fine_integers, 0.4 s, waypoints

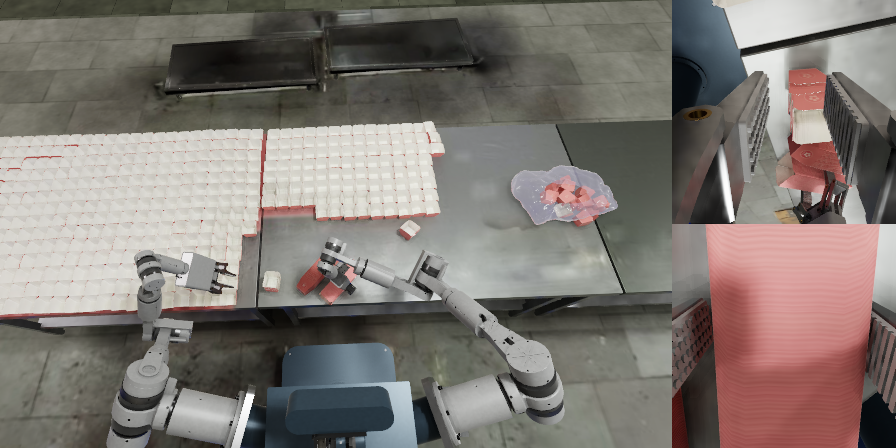R 381 -24 25, 14 -15 -98, -69 -73 1, 68. L 358 343 170, 8 -36 -93, 98 -16 15, 29. Camera 27 0 1256, 43 -1 -90, -4 -100 -1
38094,-2387,2495,28282,-11223,2888,6779,35795,34323,16998,21515,17805,-2382,2882

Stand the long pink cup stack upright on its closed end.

38157,-2428,2394,28276,-11240,3033,5226,35766,34327,17052,21516,17785,-2460,3016
